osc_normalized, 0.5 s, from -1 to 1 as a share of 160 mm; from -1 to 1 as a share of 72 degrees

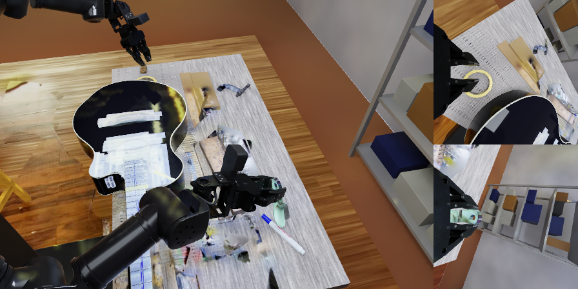R 693 -137 159, 94 16 -31, 23 -95 21, 34. L 403 608 97, 35 -35 -87, -70 -71 1, 29. Camera 440 -581 855, 14 66 -74, 98 -21 0

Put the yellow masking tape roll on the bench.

[-0.369, -0.092, 0.006, 0.001, -0.002, -0.001, 1.00, 0.002, 0.002, 0.000, 0.000, 0.000, 0.000, 0.45]
